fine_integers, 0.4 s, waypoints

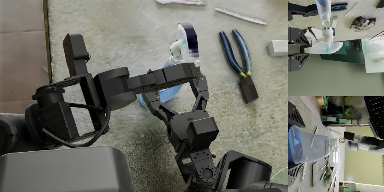R 392 -254 125, 98 13 -14, 14 -99 1, 78. L 314 -245 285, 23 -96 -17, -13 -20 97, 18. Camera -4 -4 1056, 34 -19 -92, -13 -98 15
39212,-25366,12527,-23034,-1680,-20057,7842,31377,-24470,28527,17495,588,3030,1808

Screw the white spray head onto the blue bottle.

39356,-25632,12637,-23652,-274,-20491,3816,31288,-24912,28891,16519,1355,2606,0
